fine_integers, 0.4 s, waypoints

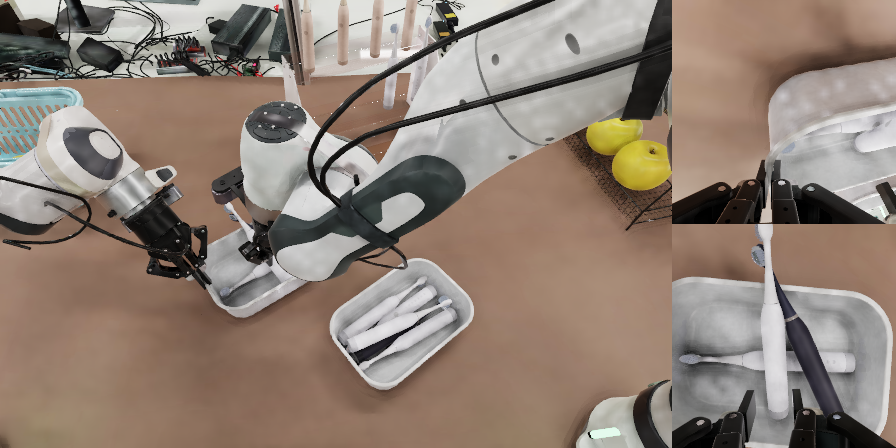R 321 30 95, 12 11 -99, 65 -76 -1, 33. L 287 166 64, -43 -52 -74, 53 -81 26, 7. Camera -111 -69 769, 59 -1 -80, -2 -100 0
32093,3026,9543,-28804,-10577,-2395,3317,28666,16603,6416,25106,6143,-8009,743

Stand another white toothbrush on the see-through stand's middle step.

33573,4759,5653,-28660,-10780,-2636,3357,28665,16606,6418,25107,6144,-8009,12
